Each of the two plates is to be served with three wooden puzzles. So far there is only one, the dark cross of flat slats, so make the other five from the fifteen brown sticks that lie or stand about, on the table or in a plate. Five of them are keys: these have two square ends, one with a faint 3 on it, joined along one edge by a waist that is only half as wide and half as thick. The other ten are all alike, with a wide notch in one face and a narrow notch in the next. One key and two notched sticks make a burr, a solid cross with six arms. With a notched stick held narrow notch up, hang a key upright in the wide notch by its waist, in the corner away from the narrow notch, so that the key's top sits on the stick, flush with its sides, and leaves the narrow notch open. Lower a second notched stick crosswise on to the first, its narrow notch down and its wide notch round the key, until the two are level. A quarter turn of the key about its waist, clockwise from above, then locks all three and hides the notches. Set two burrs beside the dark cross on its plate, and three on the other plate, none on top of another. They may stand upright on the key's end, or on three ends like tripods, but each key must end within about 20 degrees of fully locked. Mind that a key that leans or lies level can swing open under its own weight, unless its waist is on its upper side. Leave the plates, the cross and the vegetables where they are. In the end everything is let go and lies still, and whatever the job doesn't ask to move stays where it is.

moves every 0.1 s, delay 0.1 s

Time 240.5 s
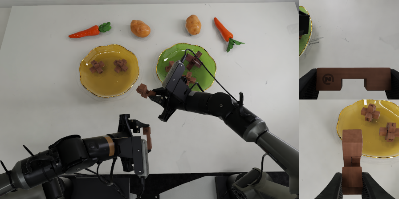C568 R506661317428559536544499590018 L502659284565570530507533406061

R501518458500481493490 L501503502
R502518458500481493490 L501502500
R503518457499481493490 L500503499
R503517457498481494490 L500503499
R504515461498483495490 L500503499
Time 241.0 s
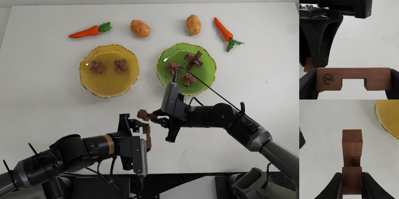C568 R507669299427567515518498598018 L502661285566569530507534406061

R504513466498485495490 L500502500
R503509474499489496490
R503507480499491497490
R502505487500494498490
R501503492500496499490
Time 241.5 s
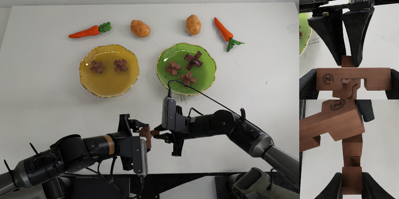C568 R508672290428570504505500600018 L502661285566569530507534406061

R500502495
R500501496
R500501497
R499501497
R499501497
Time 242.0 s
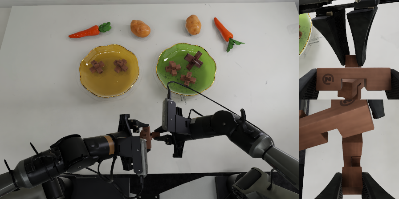C568 R509672289429570503504500600018 L502661285566569530507534406061

hold
hold
hold
hold
L499507504502502499490
L498514509503504498490
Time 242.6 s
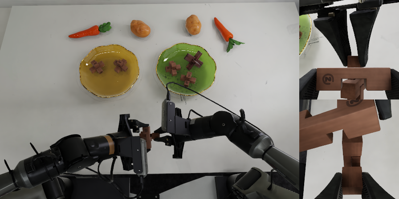C568 R508673289429570502502499600018 L502661285566569530507533406061

L499515508503503498490
L501512504502502499490
L503508502
L503508502
L502505501
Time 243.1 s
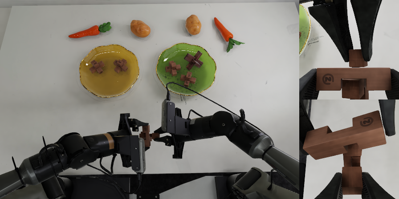C568 R508673289429570502502499600018 L502667288567568530505536407061

L501503500
hold
hold
hold
L500499503498501500490
